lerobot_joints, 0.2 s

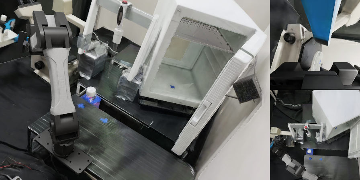R joints 61 129 76 21 31 -74, 374 415 49, 80 39 -45, 39 22 89, 33. Camera -374 -297 685, 75 26 -60, 51 -82 27
{"j1.pos": 60.7, "j2.pos": 128.9, "j3.pos": 76.2, "j4.pos": 21.2, "j5.pos": 30.6, "j6.pos": -74.0, "grip.pos": 45}

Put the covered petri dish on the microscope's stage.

{"j1.pos": 61.6, "j2.pos": 125.0, "j3.pos": 72.7, "j4.pos": 18.7, "j5.pos": 30.5, "j6.pos": -72.7, "grip.pos": 46}
